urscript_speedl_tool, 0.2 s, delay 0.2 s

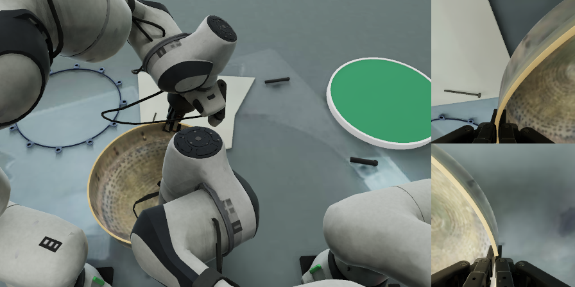R -78 775 286, -16 98 -7, 27 -2 -96, 5. L -116 778 596, -38 92 2, -5 1 -100, 5. Camera 923, 1 82 57, 100 -1 0

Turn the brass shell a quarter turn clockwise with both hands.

speedl(in_tool([-0.053, -0.004, 0.015, 0.05, 0.01, 0.34]), a=5) # right
rq_move(254) # right
speedl(in_tool([0.053, 0.000, -0.015, 0.13, 0.00, 0.32]), a=5) # left
rq_move(255) # left
